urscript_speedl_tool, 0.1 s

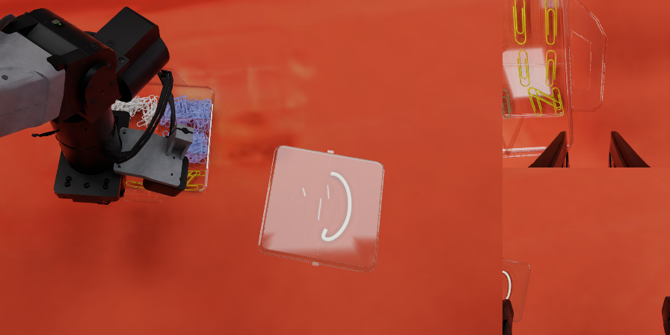R 346 398 276, 0 88 47, 100 0 1, 98. L -151 644 241, -5 100 -7, -3 -7 -100, 28. Camera 712, 3 92 38, 100 -3 0

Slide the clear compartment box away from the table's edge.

speedl(in_tool([0.000, 0.000, 0.000, 0.00, 0.00, 0.00]), a=5) # right
rq_move(0) # right
speedl(in_tool([-0.006, 0.002, 0.082, 0.01, -0.02, 0.00]), a=5) # left
rq_move(182) # left
